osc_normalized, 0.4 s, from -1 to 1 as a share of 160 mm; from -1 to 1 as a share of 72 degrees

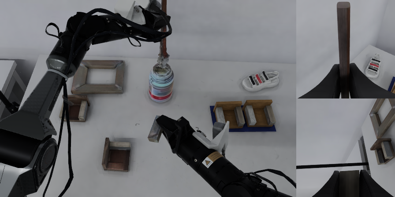R 278 19 243, 73 64 -23, -13 -19 -97, 16. L 526 31 329, 57 -78 -27, -79 -61 9, 7. Camera -5 38 762, 56 3 -83, 6 -100 0

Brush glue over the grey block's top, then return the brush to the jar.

[-0.019, 0.289, -0.241, -0.345, -0.137, 0.254, 1.00, 0.028, 0.003, -0.030, 0.009, -0.021, -0.017, 1.00]
